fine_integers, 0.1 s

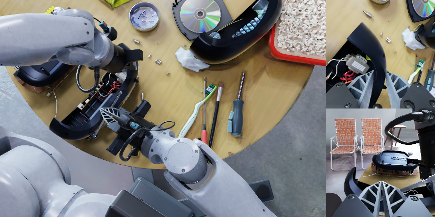R 194 236 168, 4 93 -38, 100 -4 0, 0. L 327 250 101, 22 -30 -93, 54 -75 38, 18. Camera 105 10 1080, 18 12 -98, 54 -84 0
19369,23583,16783,-15249,-14578,-10227,0,32701,25020,10062,26379,8529,1744,1820

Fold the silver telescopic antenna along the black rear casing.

22631,23062,14508,-15258,-14355,-10458,0,32727,25039,10061,26370,8519,1725,0
